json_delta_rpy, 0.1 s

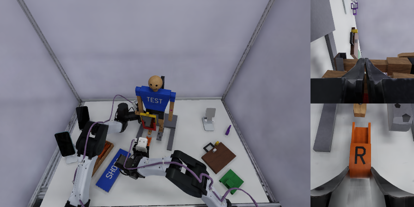R 312 36 47, 92 -25 -31, -25 -97 4, 31. L 488 -7 121, 25 -96 -7, -9 -10 99, 0. Camera -79 -18 836, 69 -1 -72, -2 -100 0

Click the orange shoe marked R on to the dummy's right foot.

{"right": {"position": {"x": -0.2, "y": -0.1, "z": -0.8}, "rotation": {"roll": 0.0, "pitch": 0.0, "yaw": 0.2}, "grip": 0.00}, "left": {"position": {"x": -1.3, "y": 0.6, "z": -0.2}, "rotation": {"roll": 0.2, "pitch": 0.5, "yaw": 0.0}}}
